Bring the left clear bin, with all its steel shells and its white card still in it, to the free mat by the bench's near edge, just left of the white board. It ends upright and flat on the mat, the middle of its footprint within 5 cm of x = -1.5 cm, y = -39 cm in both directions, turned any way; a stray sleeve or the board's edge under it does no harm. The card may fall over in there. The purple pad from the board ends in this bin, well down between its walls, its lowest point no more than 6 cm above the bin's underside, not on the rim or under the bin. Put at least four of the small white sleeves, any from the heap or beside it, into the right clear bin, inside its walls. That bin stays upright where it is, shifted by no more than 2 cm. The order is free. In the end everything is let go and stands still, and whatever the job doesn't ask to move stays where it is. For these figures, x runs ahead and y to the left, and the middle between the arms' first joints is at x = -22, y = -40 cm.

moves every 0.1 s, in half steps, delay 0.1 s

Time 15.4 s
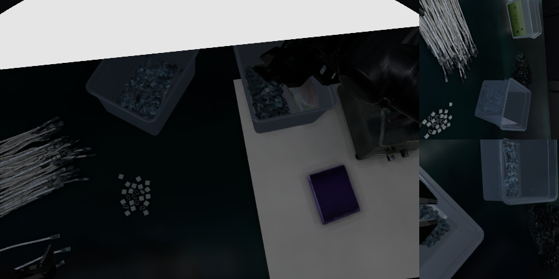C572 R523688343458583537561495579019e598627267 L424687269512555582599501485106e448632148

R407506391510526515500e456610402
R401532380506524517505
R405544381502522516505
R410554387502520512500
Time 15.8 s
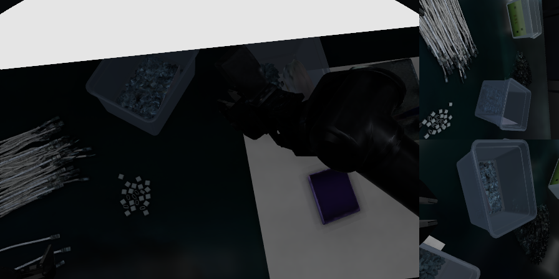C572 R506691324459575553575494566023e591644249 L424687269512555582599501485106e448632148

R410562389503518510500
R412570388503514510500
R416574390501514508500
R418580390499514506500
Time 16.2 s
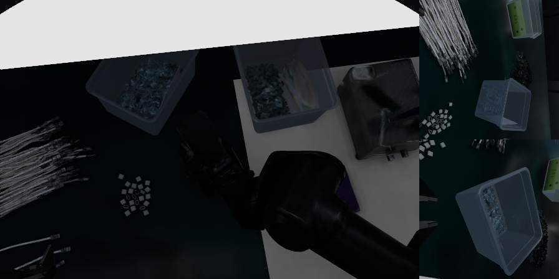C572 R489702306462569562583496555023e580653232 L424687269512555582599501485106e448632148

R415576392501514508500
R421574397501512506500
R426572402501512506500
R443552426499508504500
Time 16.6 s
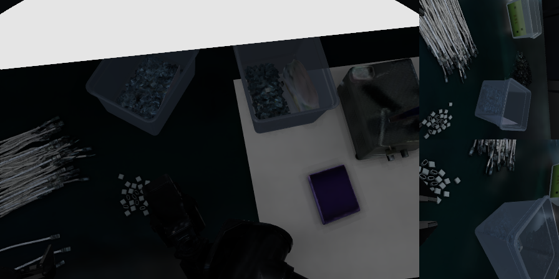C572 R474715289466564569589499546023e569656220 L424687269512555582599501485106e448632148

R461538444498504502500e472498496
R483516478e491500511
R495506493
hold
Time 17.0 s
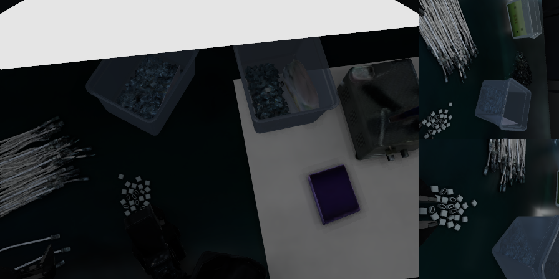C572 R469720282466564569590500544023e563656218 L424687269512555582599501485106e448632148

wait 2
R495516509
R487532521
R492534517
R497530510e488498527
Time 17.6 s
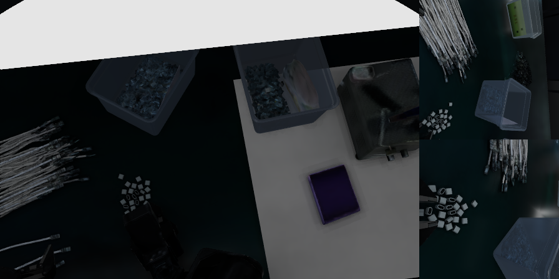C572 R467724284466564569590500544023e561656220 L424687269512555582599501485106e448632148

R500520502e498498528
R501510504
R503506504500500498476
R504504501500500500477
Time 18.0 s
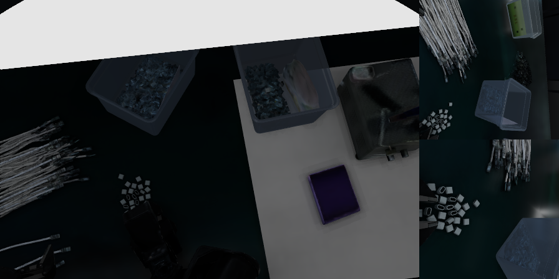C572 R467727285466564569590500544014e560655223 L424687269512555582599501485106e448632148

R503506496498500500486
R503506496498500500493e504500513
R503504496498500500493e504500513
R504504499500498498493
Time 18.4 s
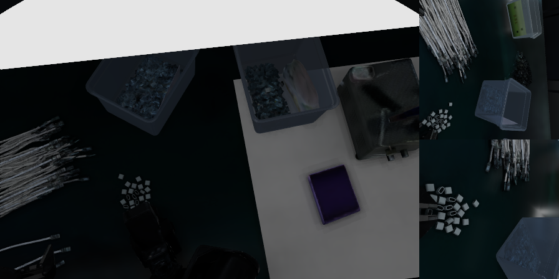C572 R467727285466564569590501544008e560655224 L424687269512555582599501485106e448632148

R504504499
R504504499
R504504499
R502504498
R508474503498498498493
R513442510498496498493
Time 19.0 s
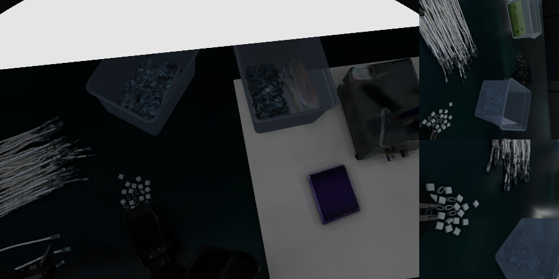C572 R468726284467566568589499545008e564655226 L424687269512555582599501485106e448632148

R531410538500482498493
R550400561499470494493
R568394583501466492493
R564392583501464494493
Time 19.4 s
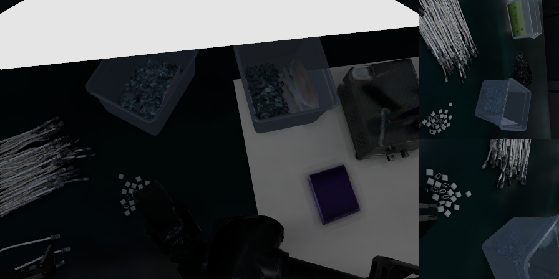C572 R477711291458571557579498561008e577652236 L424687269512555582599501485106e448632148

R567396585501464492493
R571400586501464490493
R577408593503462490493
R580418595501460490492
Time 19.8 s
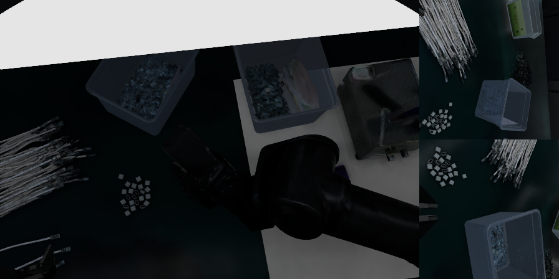C572 R492694305449576541558496581008e593640254 L424687269512555582599501485106e448632148

R586438598502460488492
R586450598502460486493
R590468597500462486493
R588476596500460486493
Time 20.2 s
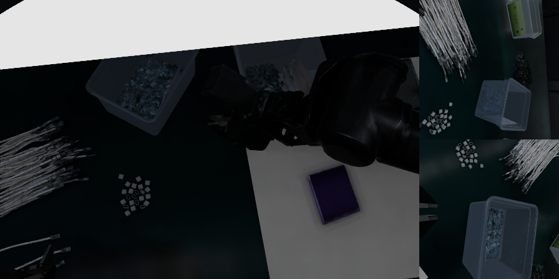C572 R508686321445581521531496595008e604623268 L424687269512555582599501485106e448632148

R589500592500460486493
R585516588500460486493e492460529
R577554573496462485493e466490526
R561580560496462487493
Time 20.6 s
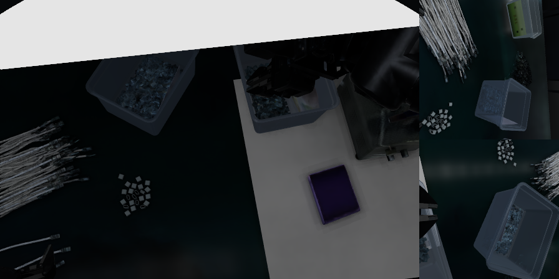C572 R526690338449586504501496600008e602614275 L424687269512555582599501485106e448632148

R537606537495470489493
R519618523497478492493
R501602504497484494493
R495580495497490496493
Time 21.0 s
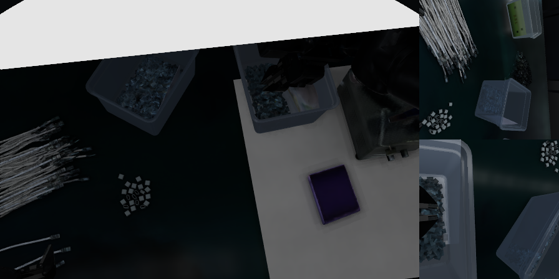C572 R533711344455589493483499599008e588619278 L424687269512555582599501485106e448632148

R490538497498496500514
R490512497500500500513
R492498499502498500510
R492496501
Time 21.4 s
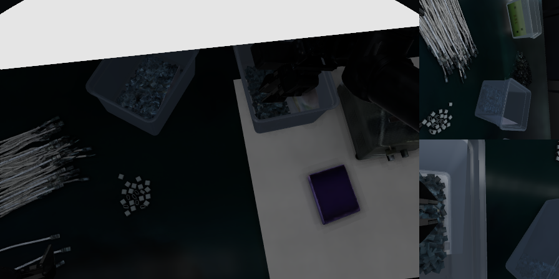C572 R532716343455589492482500598019e579622278 L424687269512555582599501485106e448632148

R494496501
R494496501
R494496501
hold
